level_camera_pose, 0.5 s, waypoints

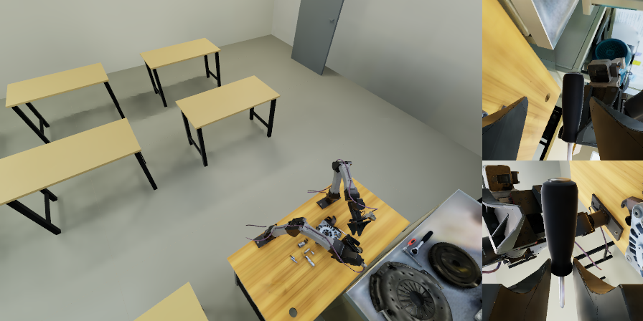R 672 1376 538, 71 36 60, -39 92 -10, 22. L 741 1386 567, 22 44 -87, 4 -90 -44, 64. Camera 1641, 0 76 65, 100 0 0
R668844385571536560461592490022 L685847392522544413504410456064

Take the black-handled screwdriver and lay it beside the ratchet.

R668842385571534562464593490000 L680844392516542410504409458064
